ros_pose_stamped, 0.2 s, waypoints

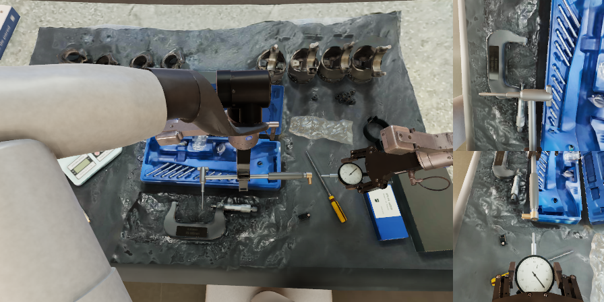R 358 -98 134, -7 69 -72, 100 9 -1, 54. L 339 143 127, -24 -4 -97, 97 8 -24, 10. Camera 146 163 767, 36 3 -93, 7 -100 0
right_pose: {position: {x: 0.3576, y: -0.0976, z: 0.1340}, orientation: {x: -0.627, y: -0.683, z: -0.251, w: 0.278}}
right_gripper: {position: 0.0538}
left_pose: {position: {x: 0.3388, y: 0.1431, z: 0.1266}, orientation: {x: -0.670, y: -0.732, z: 0.095, w: 0.078}}
left_gripper: {position: 0.0102}

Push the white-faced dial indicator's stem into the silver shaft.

right_pose: {position: {x: 0.3558, y: -0.0960, z: 0.1350}, orientation: {x: -0.625, y: -0.684, z: -0.251, w: 0.279}}
right_gripper: {position: 0.0302}
left_pose: {position: {x: 0.3379, y: 0.1433, z: 0.1256}, orientation: {x: -0.669, y: -0.733, z: 0.097, w: 0.078}}
left_gripper: {position: 0.0000}
